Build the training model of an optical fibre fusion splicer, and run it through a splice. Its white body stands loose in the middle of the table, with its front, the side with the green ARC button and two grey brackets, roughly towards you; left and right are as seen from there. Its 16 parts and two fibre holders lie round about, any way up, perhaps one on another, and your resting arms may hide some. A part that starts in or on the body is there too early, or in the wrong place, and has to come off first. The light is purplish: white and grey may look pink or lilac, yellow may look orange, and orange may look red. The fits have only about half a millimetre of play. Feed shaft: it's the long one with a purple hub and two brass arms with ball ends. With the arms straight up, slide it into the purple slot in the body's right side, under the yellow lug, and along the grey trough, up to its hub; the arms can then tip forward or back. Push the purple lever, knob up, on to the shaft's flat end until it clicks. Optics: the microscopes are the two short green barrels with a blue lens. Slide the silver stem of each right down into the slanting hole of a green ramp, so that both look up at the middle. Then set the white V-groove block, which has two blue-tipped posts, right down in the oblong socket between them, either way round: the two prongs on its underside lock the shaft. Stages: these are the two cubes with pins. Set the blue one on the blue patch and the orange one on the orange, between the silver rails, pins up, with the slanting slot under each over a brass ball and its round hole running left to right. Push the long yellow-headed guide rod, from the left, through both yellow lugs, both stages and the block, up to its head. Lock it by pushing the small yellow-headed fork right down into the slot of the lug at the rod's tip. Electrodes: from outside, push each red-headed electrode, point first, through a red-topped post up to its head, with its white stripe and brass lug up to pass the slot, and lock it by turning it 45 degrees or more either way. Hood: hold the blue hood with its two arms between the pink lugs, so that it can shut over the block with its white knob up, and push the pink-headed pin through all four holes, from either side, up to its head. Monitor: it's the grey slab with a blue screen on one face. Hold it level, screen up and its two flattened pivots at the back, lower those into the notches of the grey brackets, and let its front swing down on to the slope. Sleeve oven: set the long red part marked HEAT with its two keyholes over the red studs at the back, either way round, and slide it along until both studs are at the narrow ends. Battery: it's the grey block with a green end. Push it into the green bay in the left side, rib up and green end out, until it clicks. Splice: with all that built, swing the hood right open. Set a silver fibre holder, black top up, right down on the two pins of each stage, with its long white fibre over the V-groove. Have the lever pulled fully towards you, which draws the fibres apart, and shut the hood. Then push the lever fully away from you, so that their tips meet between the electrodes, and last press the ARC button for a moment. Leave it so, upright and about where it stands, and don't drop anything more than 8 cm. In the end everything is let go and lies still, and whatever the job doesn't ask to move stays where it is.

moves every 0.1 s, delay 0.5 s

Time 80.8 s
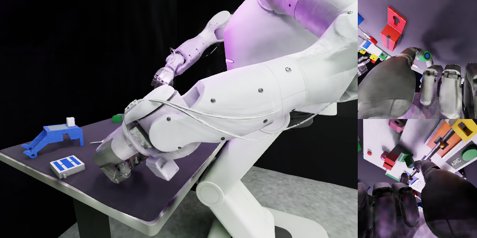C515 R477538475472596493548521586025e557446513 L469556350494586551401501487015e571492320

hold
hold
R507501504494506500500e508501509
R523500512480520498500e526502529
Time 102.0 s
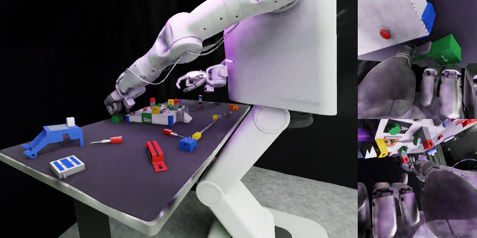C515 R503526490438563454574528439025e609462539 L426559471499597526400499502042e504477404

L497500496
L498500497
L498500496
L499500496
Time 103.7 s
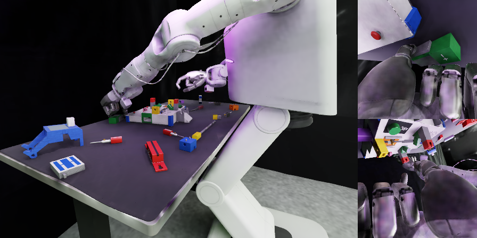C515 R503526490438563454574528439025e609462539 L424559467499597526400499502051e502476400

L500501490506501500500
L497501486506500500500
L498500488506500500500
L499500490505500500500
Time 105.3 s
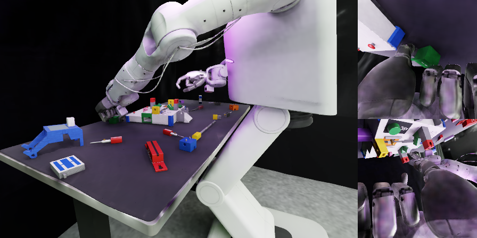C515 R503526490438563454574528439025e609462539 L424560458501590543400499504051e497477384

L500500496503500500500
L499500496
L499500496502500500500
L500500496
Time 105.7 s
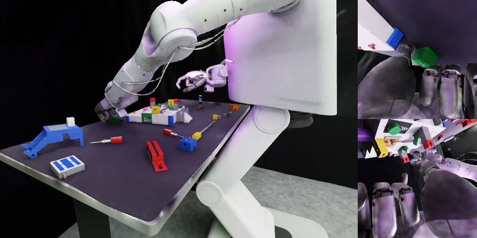C515 R503526490438563454574528439025e609462539 L423560456500589545400499504051e497477382

L500500496502500500500
L499500497
hold
hold
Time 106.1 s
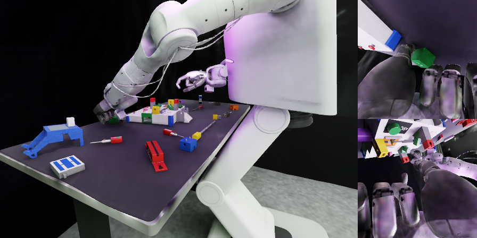C515 R503526490438563454574528439025e609462539 L423560455501588548400498504051e497477380

hold
hold
L500500500501500500470
L500500500501500500470
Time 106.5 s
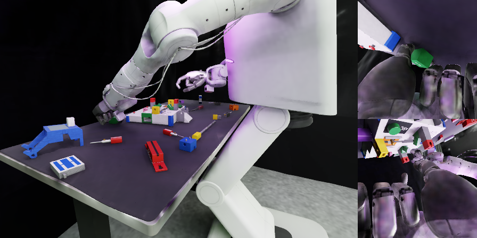C515 R503526490438563454574528439025e609462539 L423560454500587550400498504051e497478379

L500501499500500500489
L500500499500500500494
L500500499500500500494
L500500500500500500494
L500494500500500500504
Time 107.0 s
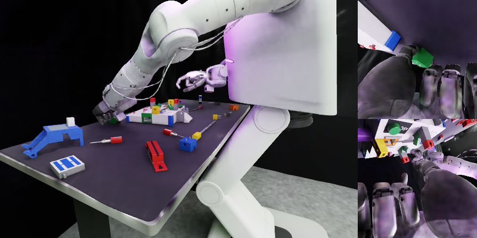C515 R503526490438563454574528439025e609462539 L423560454501586551400498504031e497478379

L500488500
L499491500
L500492500
L500488500
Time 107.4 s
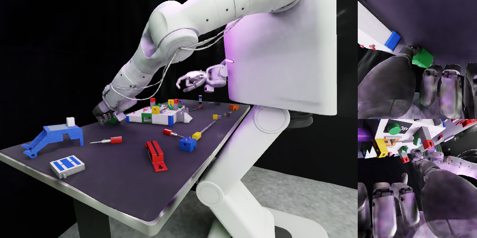C515 R503526490438563454574528439025e609462539 L423560454501586551400498504031e496477378

L499485500
L500486500
L500492500
L499498500
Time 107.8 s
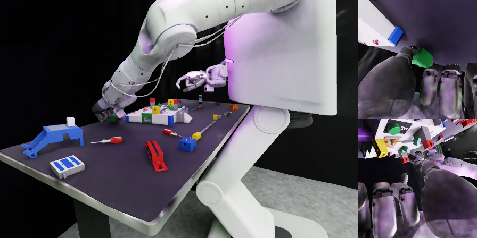C515 R503526490438563454574528439025e609462539 L424556454501586550400499504031e495475375

hold
hold
hold
hold
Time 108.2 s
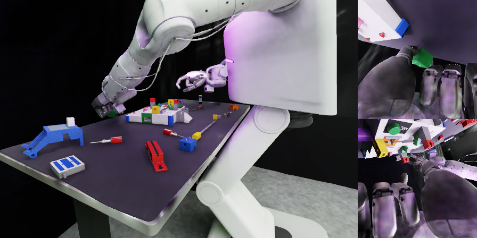C515 R503526490438563454574528439026e609462539 L423551454501586551400498504031e494472373

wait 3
R498501501501499499500e499500500
R493505502503497498500e497502499
R487509504505494496500e493505498
R484512505506491494500e491507497
R482514508505489493500e489509496
R482515509504489491500e487511495
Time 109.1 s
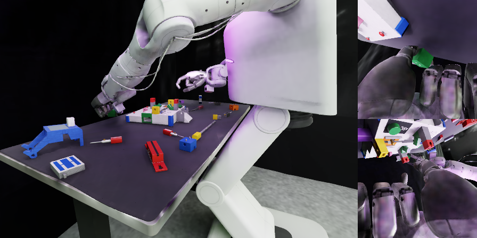C515 R503526491438564454574528439026e609463539 L423551454501586551400498504031e494472373

R484515509502489489500e487511495
R487512510499490489500e487512494
R491509509496491489500e488512494
R495506507494493490500e489510494
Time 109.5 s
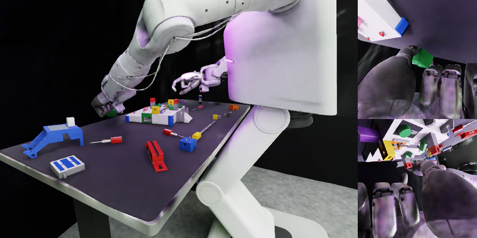C515 R496531493450572452583526452026e605465538 L423551454501586551400498504031e494472373

R497503505493494491500e491509494
R499501504494496493500e493507495
R500500502496498496500e496504497
Re498502499
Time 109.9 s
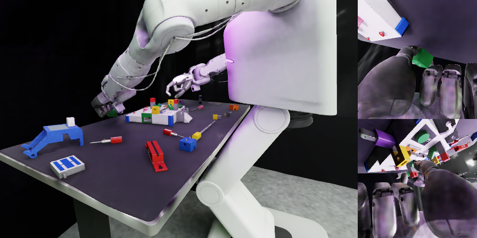C515 R491536498470579446593511465026e600470535 L423551454501586551400498504031e494472373

hold
hold
hold
hold
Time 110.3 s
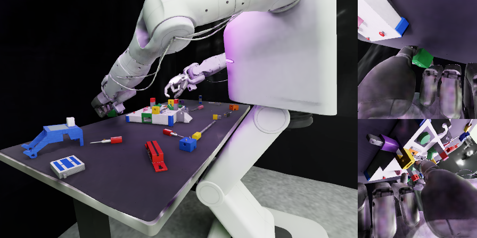C515 R490537500482576438596499470026e598473534 L423551454501586551400498504031e494472373

L497493487498503502500e497491489
L493480456493509507500e494474465
L494474431491511508500e497463447
L499482440493508505500e501471457
L500493472497503502500e502487481
L499498495
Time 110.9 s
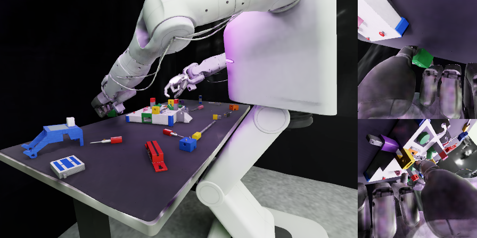C515 R490537499482576438596499471026e597473533 L424551452501587549400498507031e494469369

hold
hold
hold
L506504498e501501496
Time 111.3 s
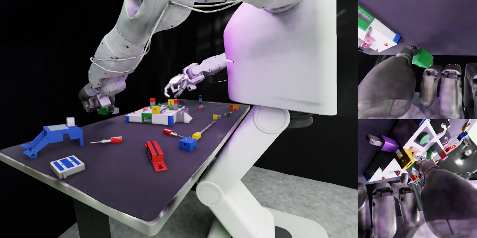C515 R490537499482576438596499471026e597473533 L423544431500592540402491519031e493460356

L525515494502502498500e504503487
L546526489503504496500e508506478
L561529487504504495500e512507472
L564525486505503494500e513505471
L556516488505502495500e512503475
L535508492503501497500e508501484
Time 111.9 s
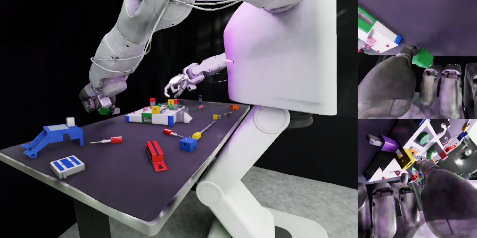C515 R490537499482576438596499471026e597473533 L428546430501591542402492521031e495460352

L512503496e503500494
L502500499
hold
hold
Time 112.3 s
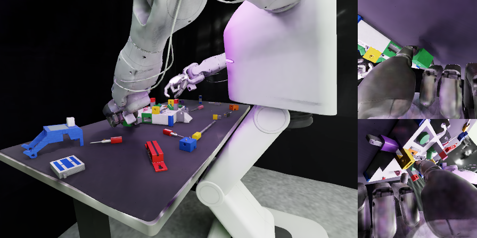C515 R490537499482576438596499471026e597473533 L454556426511587548403498526031e498462343

hold
R499503499500500500520
R499505498500500500520
R500505498501500500511
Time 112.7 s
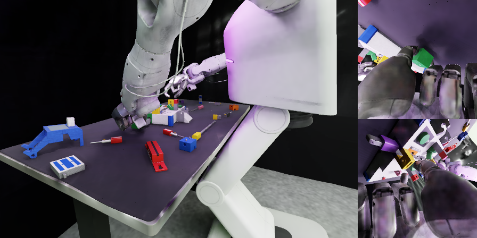C515 R490537499482576438596499471026e597473533 L457557425512586549403499526031e500462340

R500505499
R499504499
R499504499
R500503499
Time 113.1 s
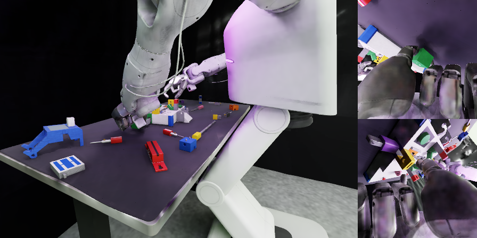C515 R490538499482576438596498471043e597473533 L457557425512586549403499526031e500462340

R500503499
R500503499
R500503499
R499503499
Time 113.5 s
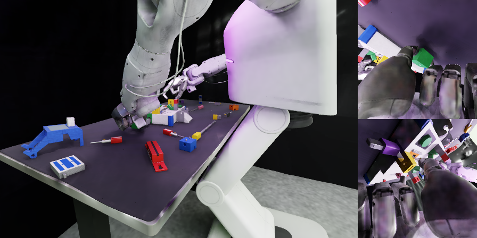C515 R490540499482576438596499471044e596474533 L457557425512586549403499526031e500462340

R499503499
R500503499
R500503499
R500503499
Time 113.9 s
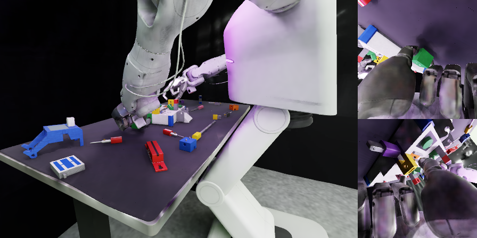C515 R490541498482576438596499471044e596475532 L457557425512586549403499526031e500462340

R500503499
R500503499
R500502499
hold
